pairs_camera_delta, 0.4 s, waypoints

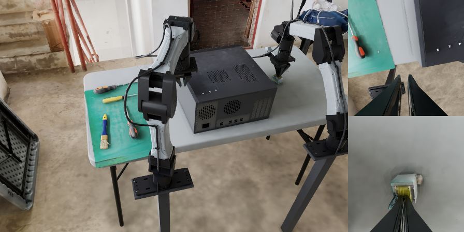R 514 -207 1458, 1 75 66, 92 -26 29, 5. L 29 -119 1069, 5 59 80, 99 -14 4, 13. Camera 906, 0 -72 -69

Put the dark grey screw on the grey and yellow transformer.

R: position x=+0 y=-1 z=+0 rotation rx=+1.0 ry=-0.1 rz=+0.2 grip=+13 | L: position x=+0 y=+0 z=+0 grip=-1
